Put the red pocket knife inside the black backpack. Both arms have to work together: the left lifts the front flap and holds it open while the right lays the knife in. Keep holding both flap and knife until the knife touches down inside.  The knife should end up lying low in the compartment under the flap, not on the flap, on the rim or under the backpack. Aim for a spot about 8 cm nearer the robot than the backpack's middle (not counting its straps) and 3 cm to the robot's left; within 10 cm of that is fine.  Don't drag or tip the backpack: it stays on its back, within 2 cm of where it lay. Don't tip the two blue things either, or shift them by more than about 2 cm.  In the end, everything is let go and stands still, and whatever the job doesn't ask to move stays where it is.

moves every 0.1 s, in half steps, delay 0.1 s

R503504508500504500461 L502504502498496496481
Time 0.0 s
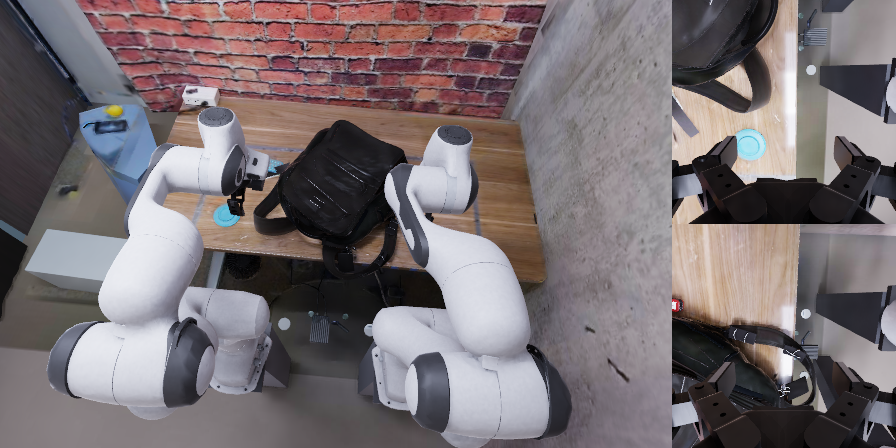C563 R566729374500600499494499400085e558644256 L443729385498600501490501401085e434645266

R505506518500508500461 L504506502496492494481
R511516539498520502463 L508516505489480487482
R518528561496530502479 L513524509482470477500
R522538579494536504495 L515532513476462472500
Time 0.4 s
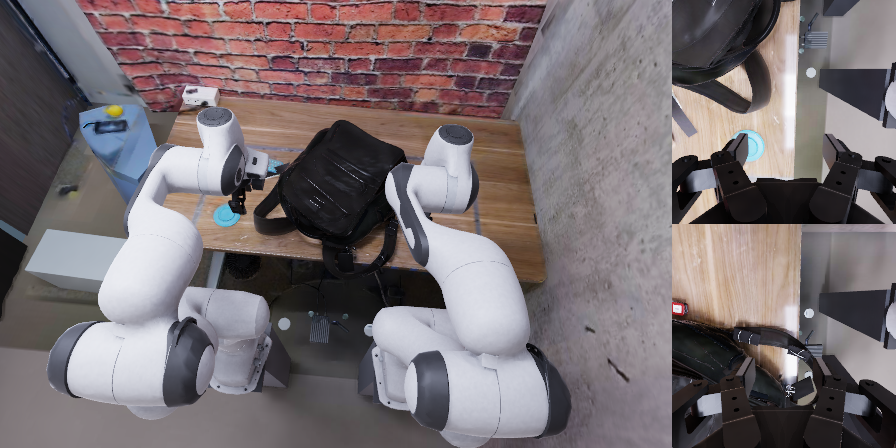C563 R567729376500600501489501401049e558644258 L443729385501600501494501400066e433644267

R523544593492540505500 L515536517472458470500
R521548599492542507500 L516538521470458468500
R517548601492544507500 L516536521468456468500
R517546599492544507500 L515536519468456468500
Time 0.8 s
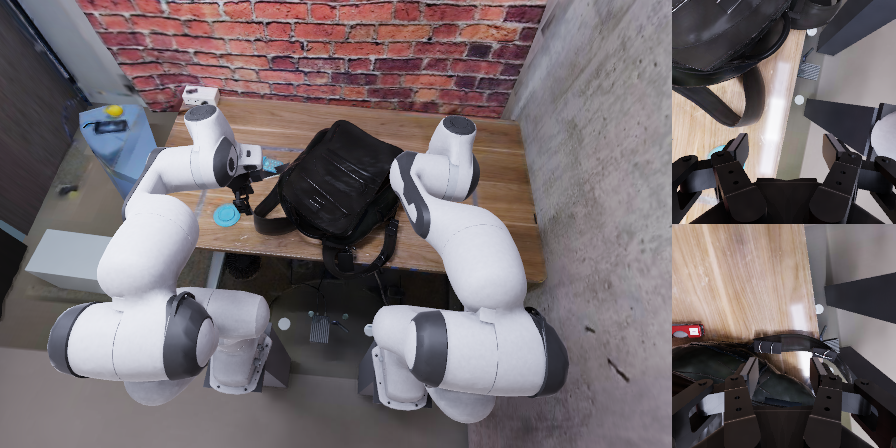C563 R571734387500600501470501405046e558639272 L446734386516598492513490401066e433641275

R515544599492544507500 L517534519468456468500
R515542597493544509500 L517532519470458468500
R515542599495544508500 L517532519470458468500
R517544599495544508500 L517530517470458468500
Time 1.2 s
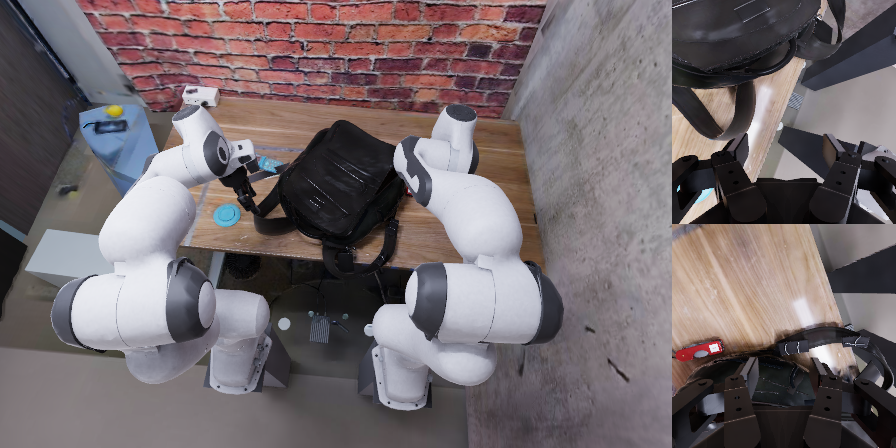C563 R574738398498600499453498412046e560636287 L448738388532594486529476407066e433638284

R517544599494544506500 L517530517470456468500
R517546599494544506500 L517530517470456468500
R515546599495544508500 L515530517470456468500
R515546599497544508500 L515530517470458468500
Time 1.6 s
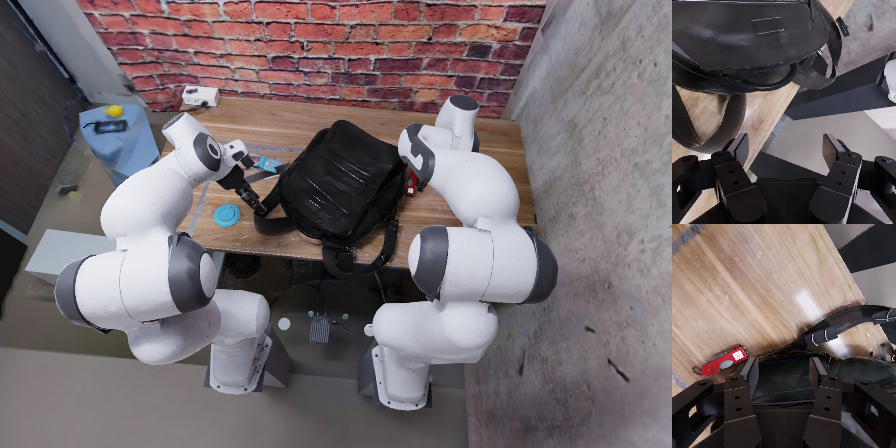C563 R579744413496600498433496426046e563637304 L451743390551584484544458421066e432637294

R517546599497544508500 L515532519472458466500
R517546599497544508500 L515532519472458466500
R517546599497544508500 L515532519472458466500
R517548597497544508500 L515532517470458468500
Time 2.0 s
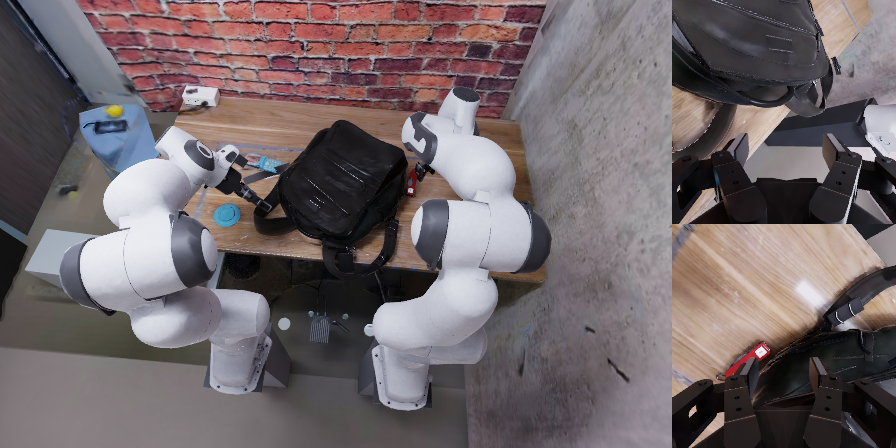C563 R582749425494600499418494442046e566640318 L454747393567573487551442437066e431636302

R517550595496544506500 L517534515470458468500
R516554591496544506500 L517534513472458468500
R516556589496544506500 L517536511472456466500
R514558585497544508500 L517536509472456466500
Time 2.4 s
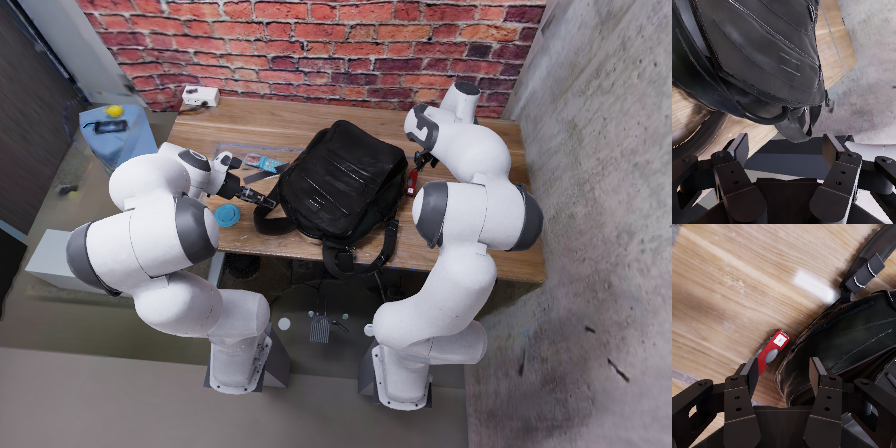C563 R585755437492600499408493461046e568646330 L457752396579561494553427456066e431637310

R514560583497544508500 L515536507472456466500
R511564577498544506500 L515534507472458466500
R509566576498544506500 L515534509474458466500
R505570568498544506500 L517534509474456466500
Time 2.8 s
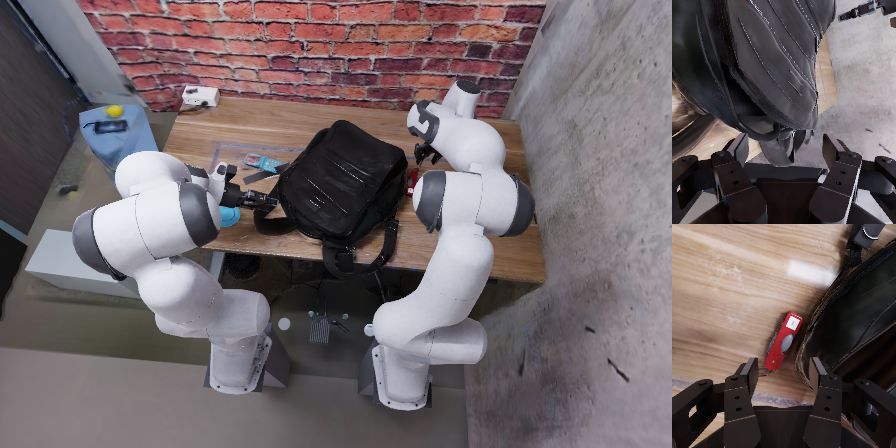C563 R588763447490599500402490482046e571652340 L459756398588548506548415477066e430638318

R501570564496542506500 L515534509474456466500
R499554548498530504500 L510524503480468475500
R497552540498528504500 L508522501482472477500
R494548534498526504500 L506516506482474477500
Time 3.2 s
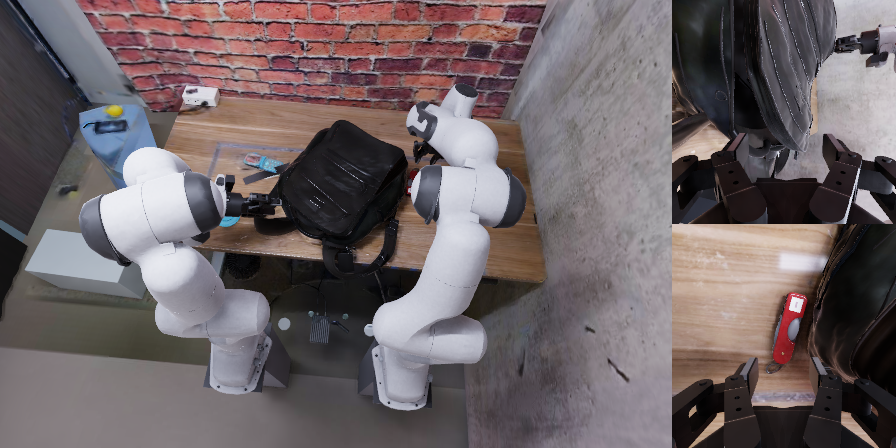C563 R589771454488599501401488501046e572659348 L462761399591537518538408495066e430639324

R494546530498526502500 L506514506484474477500
R496538524500520502500 L504514502487480481500
R496536522500518502500 L502514500489482485500
R495534518500516502500 L502512502491482487500
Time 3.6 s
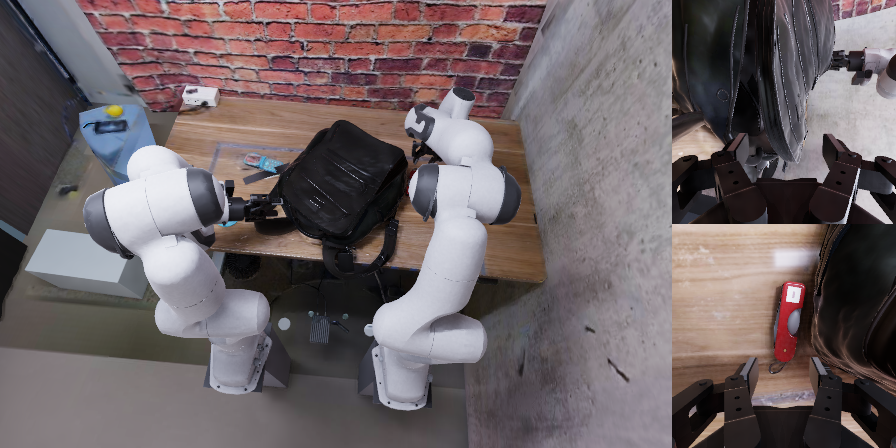C563 R588776457488599502401488511046e572662351 L463763400592531525531405504066e429640328

R495532516500516502500 L502508502491484487500
R493532515500514502500 L502508500491484487500
R493530515500512502500 L502508500493486486500
R493528513500512502500 L502508500493486486500
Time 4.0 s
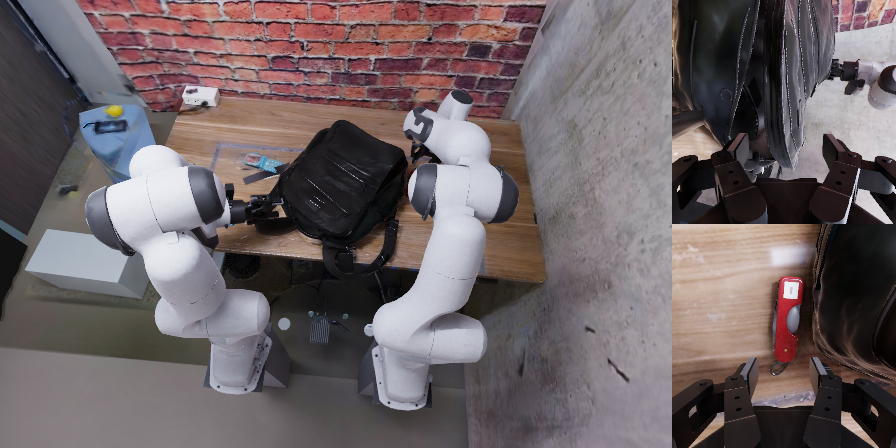C563 R588779458488599502402488517046e572664353 L463764401591529529527404509066e429641329

R495528512500512502500 L502510500493486488500
R495524512500510502500 L500508500493490490500
R495520510500508502500 L500506498495492492500
R497516510500506502500 L500504500497494492500
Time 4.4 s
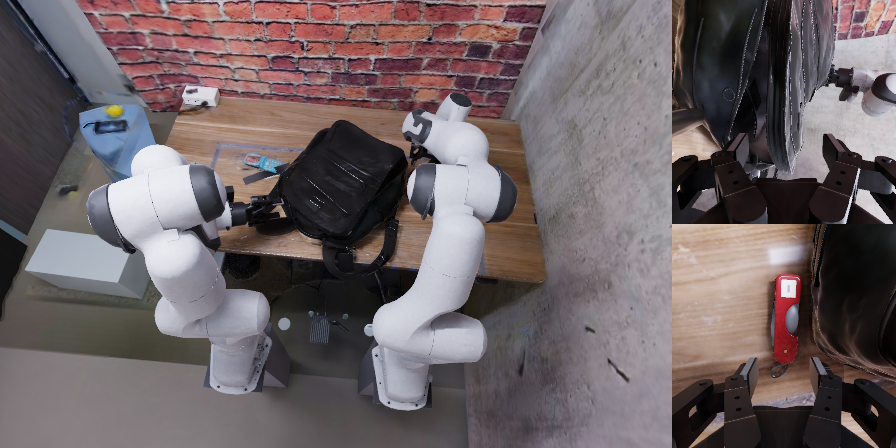C563 R588782458488599503403487520046e572665353 L464765401591527532525404512066e429641330

R497512510 L500502500497494492500
R497512510 L500502500497494492500
R495512510 L500504500498494494500
R495512508 L500504500498494494500
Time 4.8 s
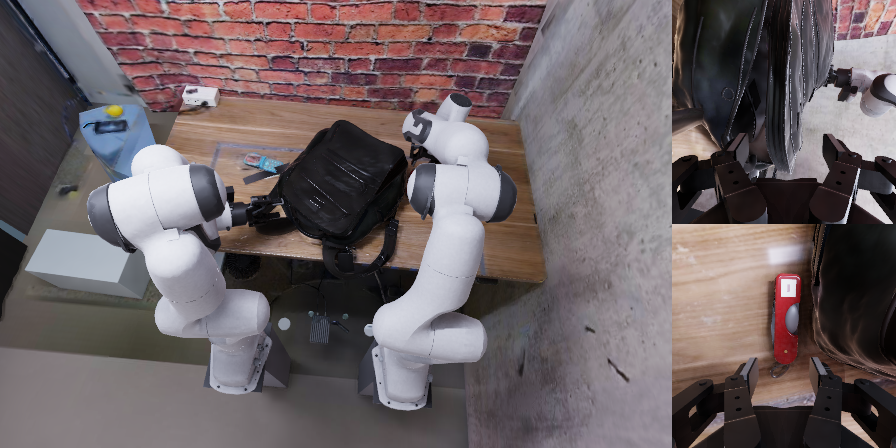C563 R588782458487599503403487521046e572665354 L464765401591527532524404512066e429641331

R497512508 L500504500498494494500
R498510506 L500504498498494494500
R500506506 L500504498498494494500
R500504504 L500504498498494494500
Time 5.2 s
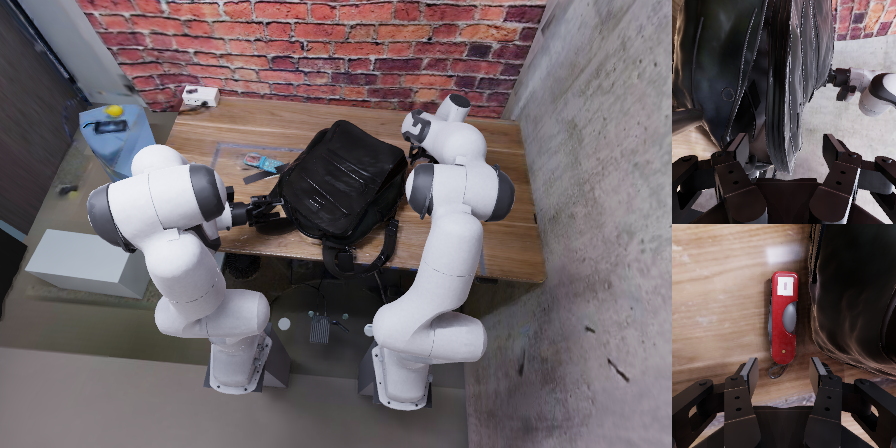C563 R587783459487599503403487522046e571666354 L464765401591527532524404512066e429641331

R500502504 L500504498498494494500
L500504498498494494500
L500504498498496494500
hold
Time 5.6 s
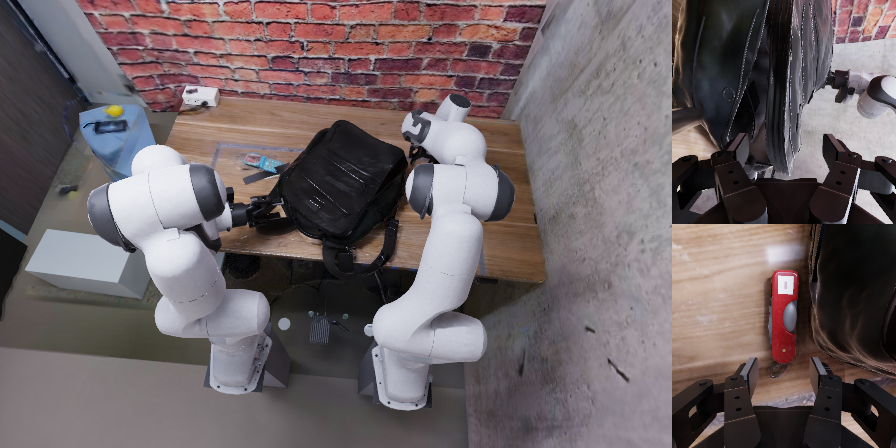C563 R587783459487599503403487522046e571666355 L464765401591526534522403514066e429641331

hold
hold
hold
hold
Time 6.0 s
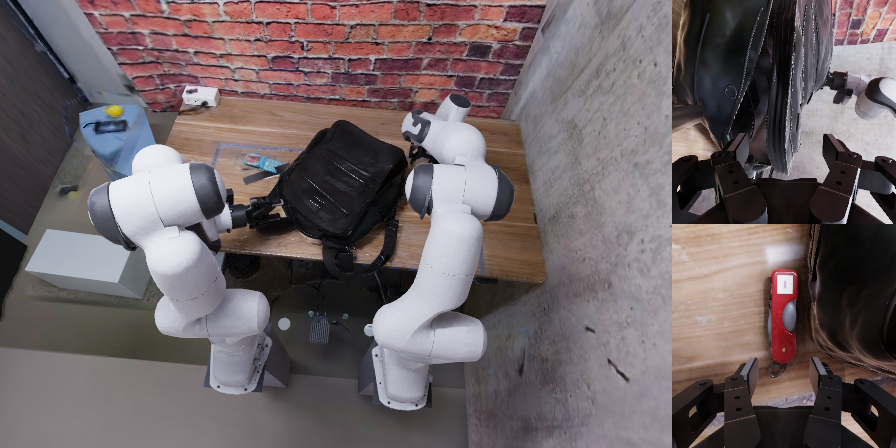C563 R587783459487599503404486522046e571666355 L464765400591525534521403515066e429642332

hold
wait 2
R500510500 L508504505
R498520500 L517508511
R498538502500502500500 L533516518
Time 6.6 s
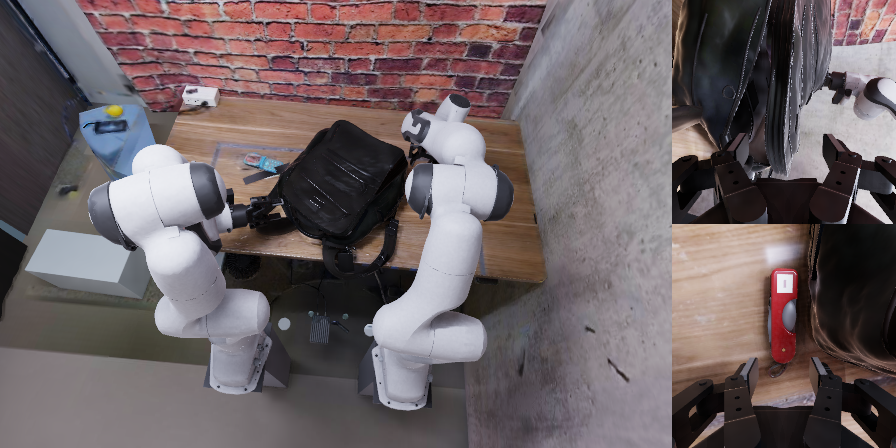C563 R587784460487599503404486523046e571667355 L464765401591524534520403515066e429642332

R496554504 L546522523
R494560504 L552526524
R494558504500502500500 L552528522500504506500
R494548506 L545528519500504506500
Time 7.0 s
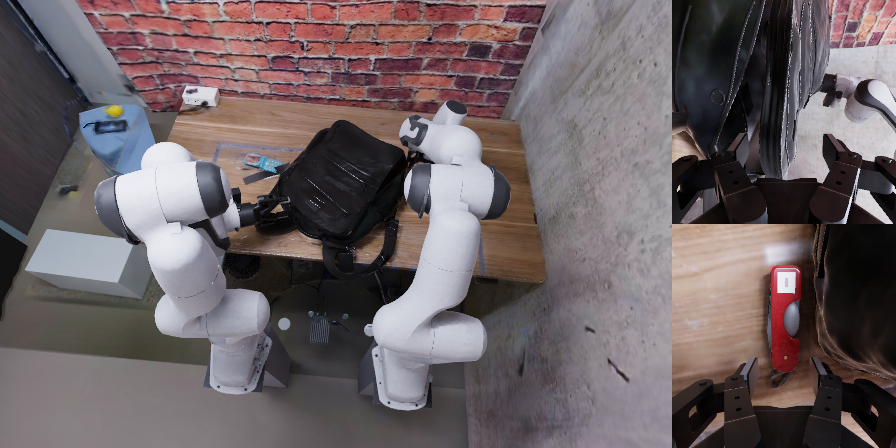C563 R587791460487599503404487524046e571670357 L470766403591522536518403515066e431643335

R494528506 L529522514501504508500
R496518506 L521520513501504508500
R494514504 L517518513501504508500
R494514504 L519516513501502508500
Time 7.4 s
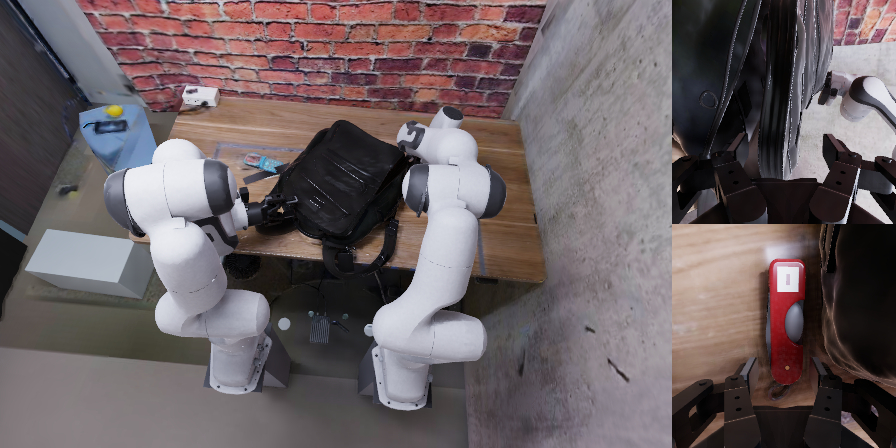C563 R587797460487599503404487524046e571673360 L475768405591522535518403514066e432644338

R494516504 L523516510501502508500
R494516504 L521516509501502508500
R494516504 L521516509501504508500
R494516504 L519516509501504508500
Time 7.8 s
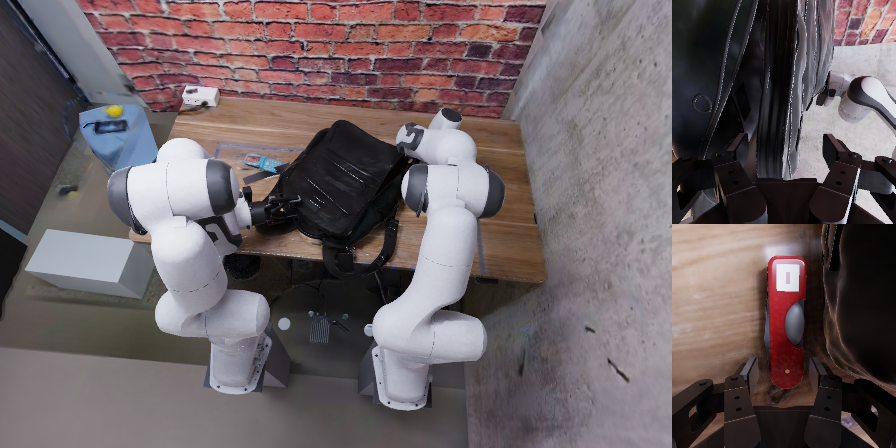C563 R586799460487599503404487524046e571674361 L477768406591522535518403514066e433645339

R494510502 L513516509501502508500
R496506502 L511516507501502508500
R496502502 L506514506501502508500
R496500502 L504514504501502508500
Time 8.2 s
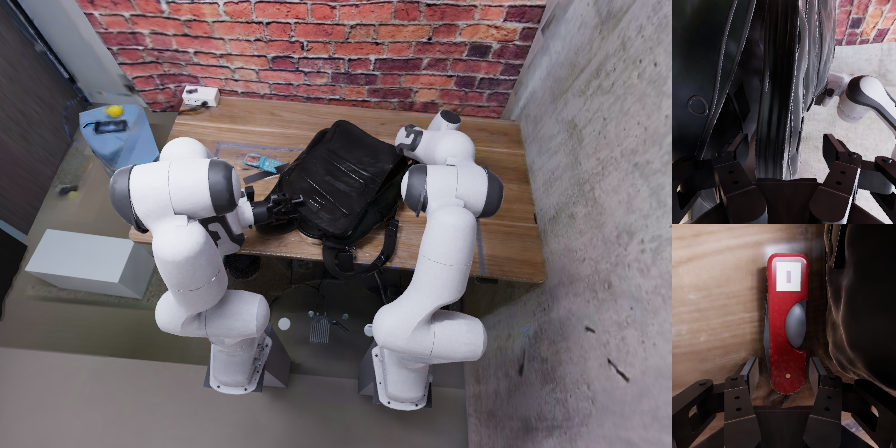C563 R586801460487599503404487525046e571675361 L479769407591522535518403514066e434645339

R496498502 L504512504501502508500
R496498502 L504512504501502508500
R496498502500500502460 L504510504501504508460
R496498502500500502460 L504510504501504508460
R496498502500500502460 L504510504501504508461
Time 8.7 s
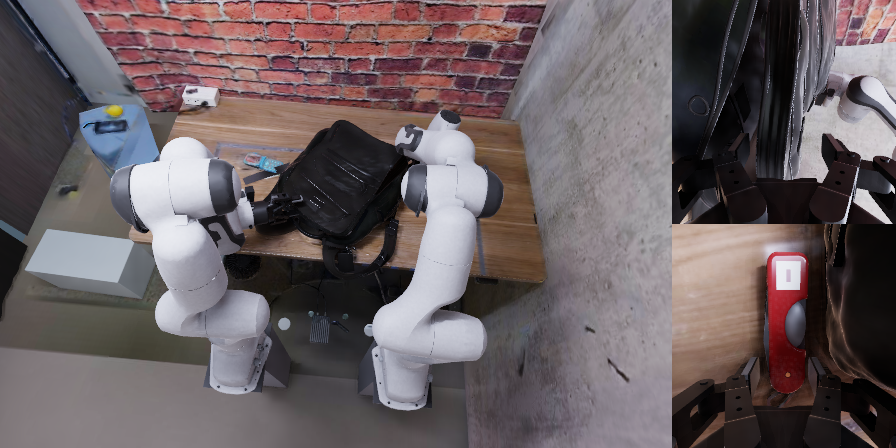C563 R586801460487599503404487525036e571675361 L479769407591522535518403514057e434645340

R496498500500500502472 L504510504501504508476
R496500498500500502473 L504510502501504508490
R496500498500500502474 L506506502500502506500
R496500498500500502474 L504504502
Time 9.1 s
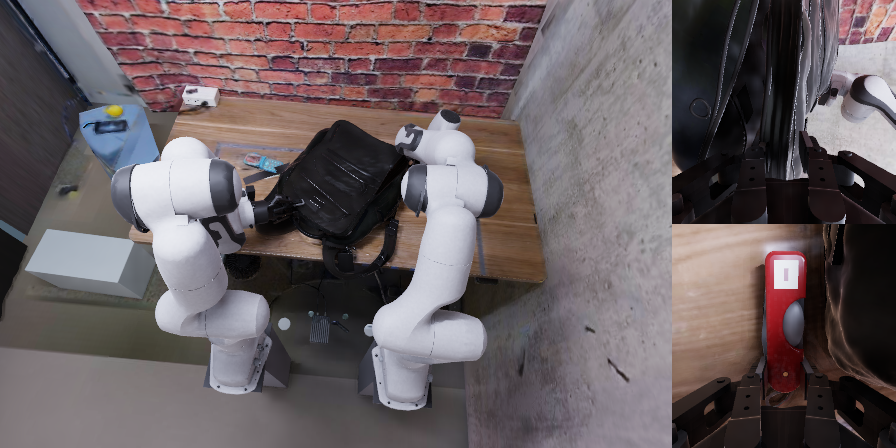C563 R586801461487599503404487525026e571675361 L479770407591524534520403514025e434645340

R496500498
R496500498
L496502502
hold
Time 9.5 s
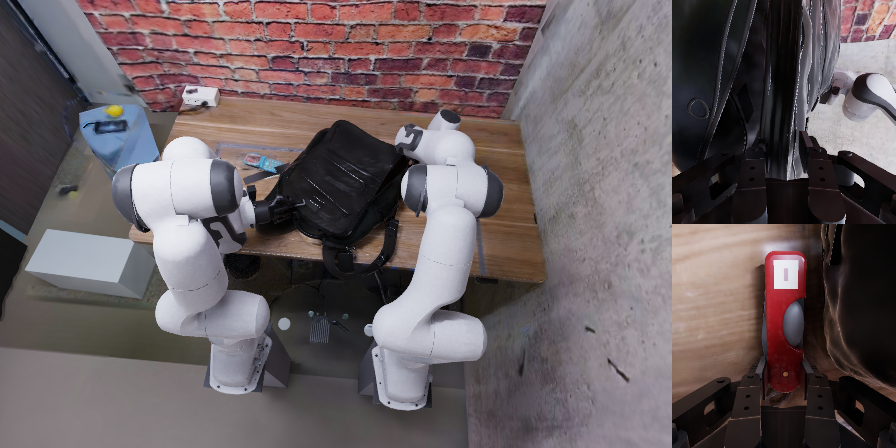C563 R586801461487599503404487525026e571675361 L480770407591524534520403514025e435645340

hold
hold
hold
hold
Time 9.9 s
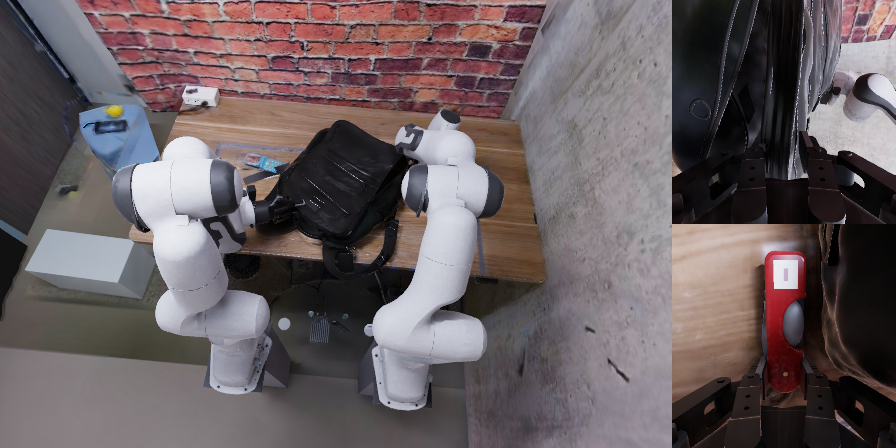C563 R585801461486599503404486525026e571675361 L479770407591525534521403514025e435645340

hold
hold
hold
R504484498500498498490 L502488500496500502500
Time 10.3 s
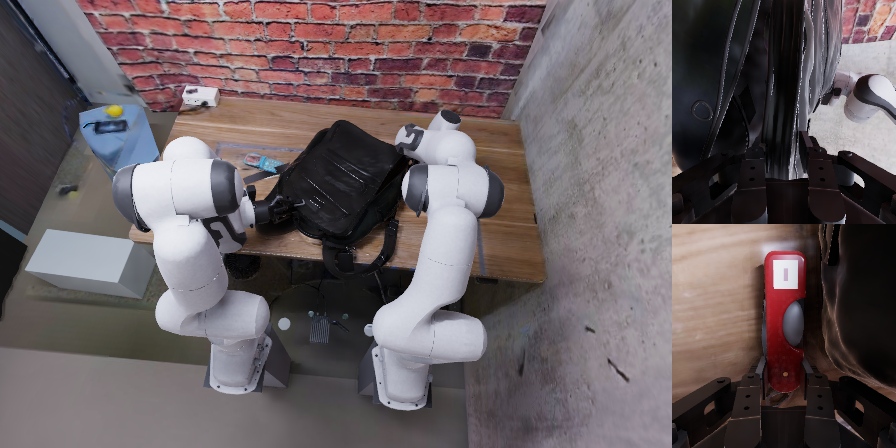C563 R585801461486599503404486525026e572675361 L479770407591525534521403514025e435645340

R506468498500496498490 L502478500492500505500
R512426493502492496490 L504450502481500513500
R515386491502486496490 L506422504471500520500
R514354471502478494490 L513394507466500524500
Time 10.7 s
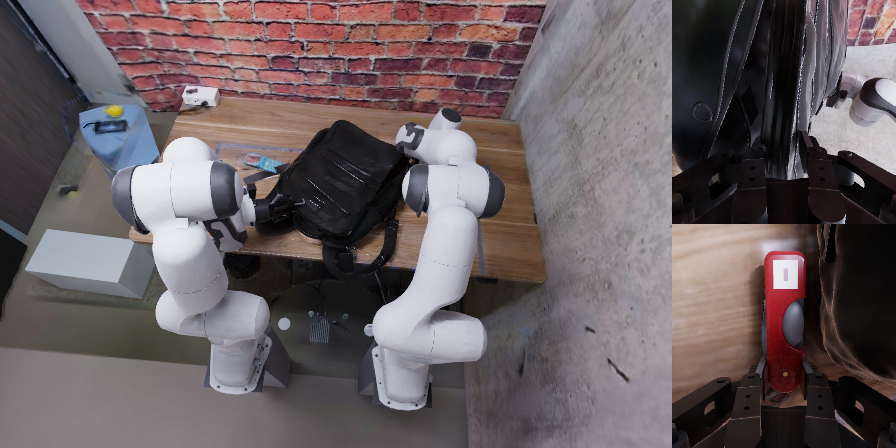C563 R586797462486599505404486524026e571673360 L479770408589530533525405519025e435643336

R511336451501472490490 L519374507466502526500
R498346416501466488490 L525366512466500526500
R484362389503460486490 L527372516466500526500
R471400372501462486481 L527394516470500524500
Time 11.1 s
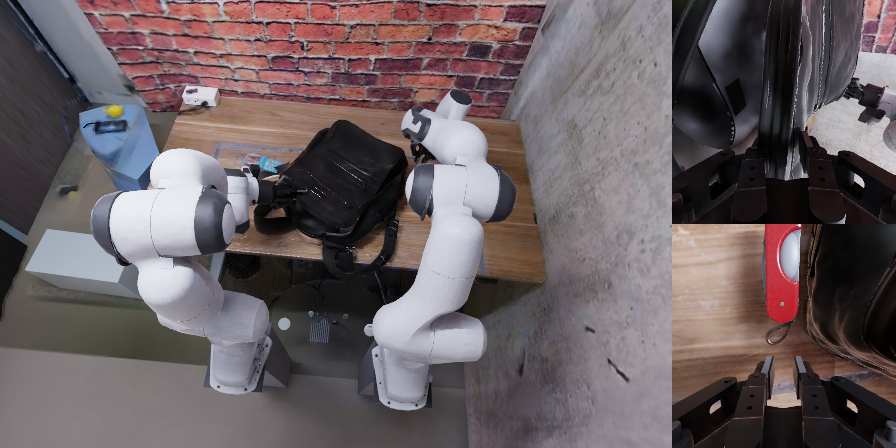C563 R587776460488599507402487512012e570662351 L482755412584548526537415537025e436637318

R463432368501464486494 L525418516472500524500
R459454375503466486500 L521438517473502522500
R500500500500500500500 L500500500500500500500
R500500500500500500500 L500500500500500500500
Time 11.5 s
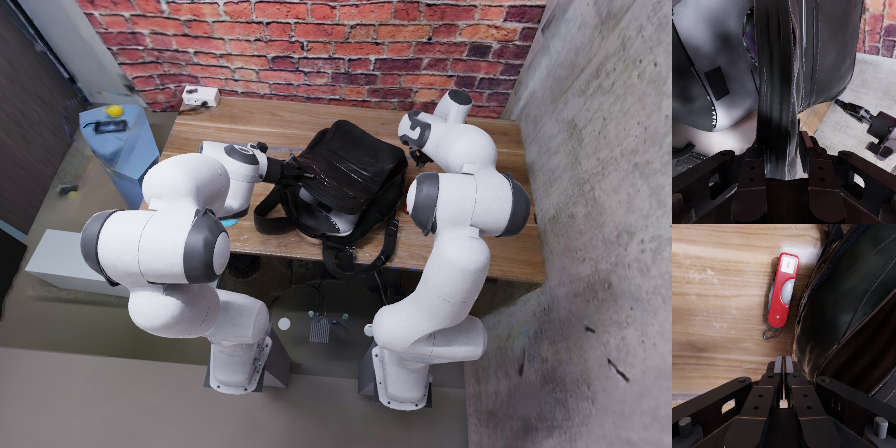C563 R582765446491599507400491498001e567650338 L486743415579558520544424547025e435636308

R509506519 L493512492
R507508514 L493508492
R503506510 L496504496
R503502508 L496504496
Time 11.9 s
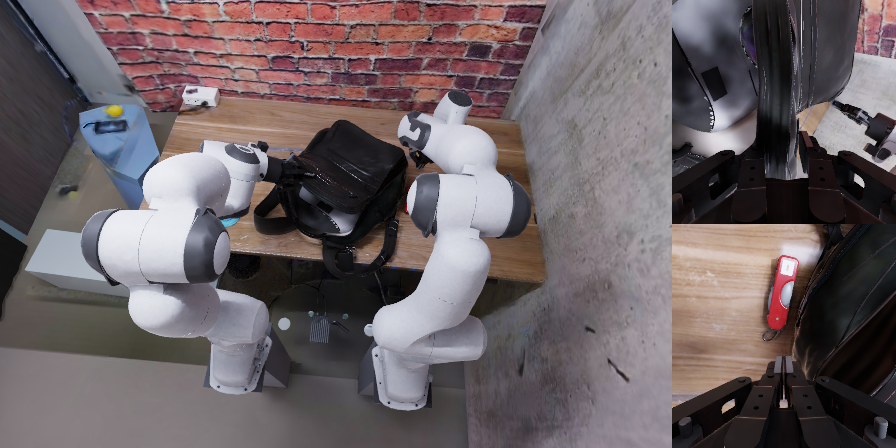C563 R582765445491599507400491498001e567649337 L487742416579558520544423547025e436636308

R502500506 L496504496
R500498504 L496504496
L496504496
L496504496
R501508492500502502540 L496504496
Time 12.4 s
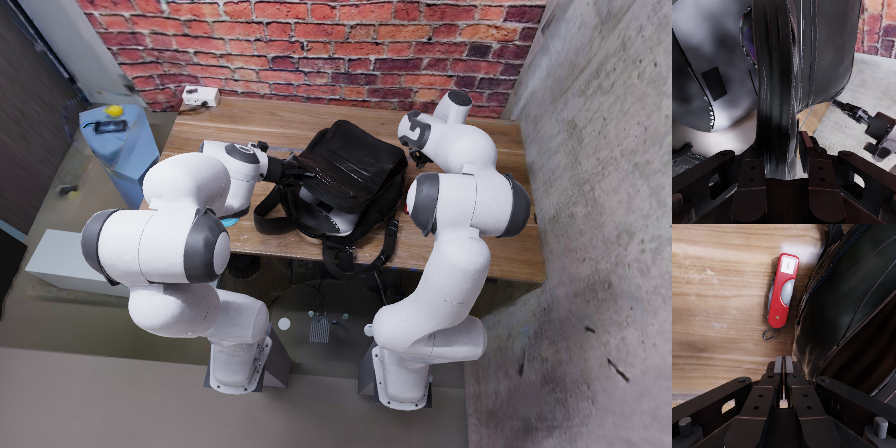C563 R582765446491599507400491498001e567650337 L487742416579558520544423547025e436636308

R501516480502506504540 L496504496
R499534456504510506540 L496502496
R499550434508512505530 L496500498
R499550424508512505518
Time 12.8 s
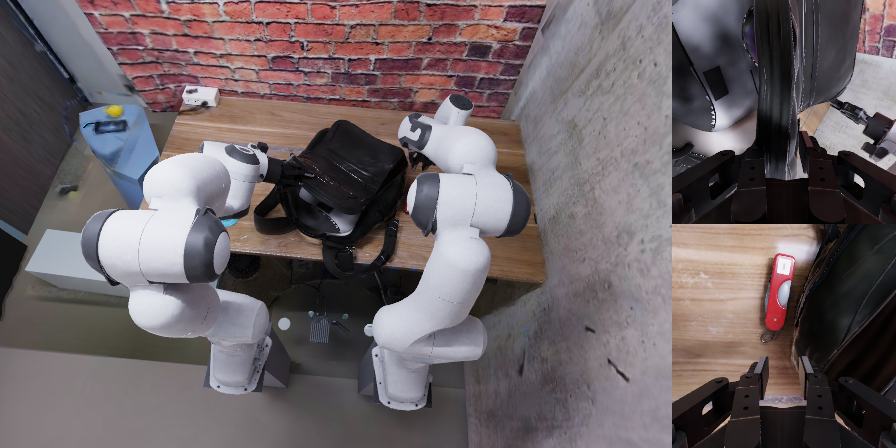C563 R582768445489599509401488502035e567650337 L487743415579558520544424547025e436636308

R498546412508510505505
R496536412509510507500
R492526416511508507500
R493516430508506505500
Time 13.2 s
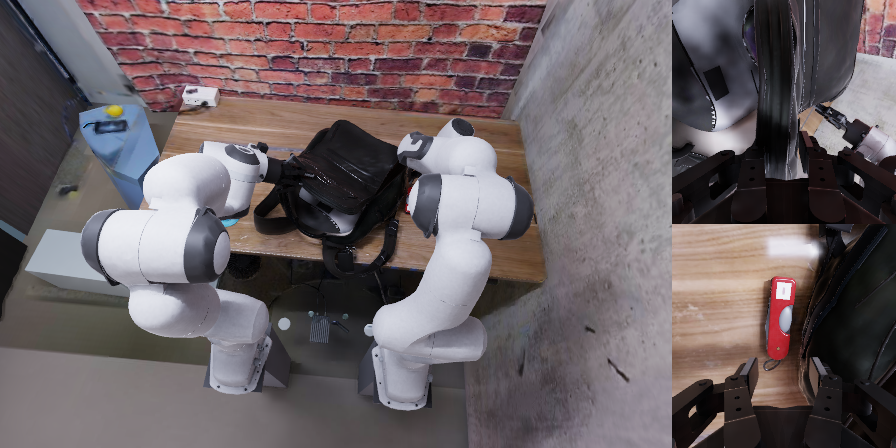C563 R582778435486598513402484510046e568649335 L487743415579558520544424547025e436636308

R492510440508504503500
R492506448508502501500
R493504454506502502500
R493504458
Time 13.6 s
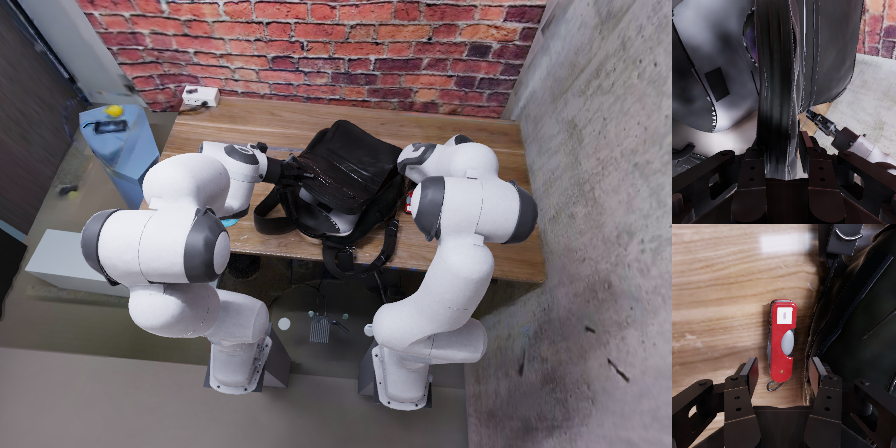C563 R582782428484597516403482514046e568647333 L486743416579558520544424547025e436636308

R493502462506500502500
R494498468506500500500
R494498468
R494498468506498500500
